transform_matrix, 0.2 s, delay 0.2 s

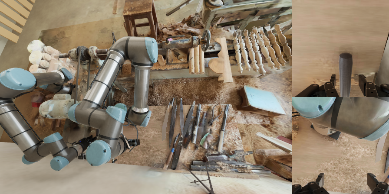R -139 -536 249, 0 0 -100, 43 -90 0, 87. L -260 -195 60, 36 15 -92, -39 92 0, 50. Camera 8 -715 900, 20 27 -94, 36 -92 -18
right matrix: 0.903 0.430 0.003 -0.139 0.430 -0.903 0.000 -0.536 0.003 0.001 -1.000 0.249; gripper: 0.087
left matrix: -0.850 -0.388 0.355 -0.260 -0.359 0.922 0.148 -0.195 -0.385 -0.002 -0.923 0.060; gripper: 0.050

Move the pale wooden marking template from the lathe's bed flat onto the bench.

right matrix: 0.897 0.441 0.004 -0.136 0.441 -0.897 0.000 -0.540 0.003 0.002 -1.000 0.256
left matrix: -0.854 -0.387 0.348 -0.262 -0.360 0.922 0.142 -0.197 -0.376 -0.005 -0.927 0.073
